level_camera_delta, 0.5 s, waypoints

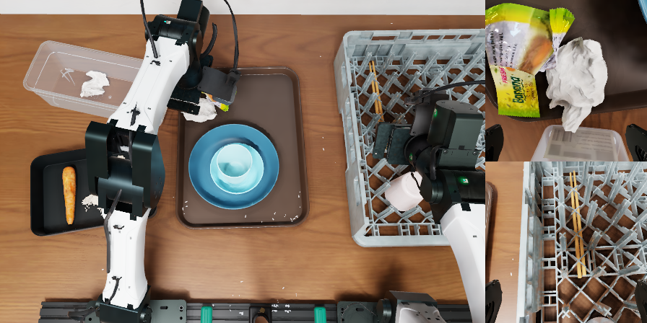R 300 705 310, 2 72 69, 100 1 -4, 91. L -112 802 445, 0 99 13, -24 12 -96, 81. Camera 907, 0 94 33, 100 1 0

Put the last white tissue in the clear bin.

R500500500500500500501 L501520500496502500501
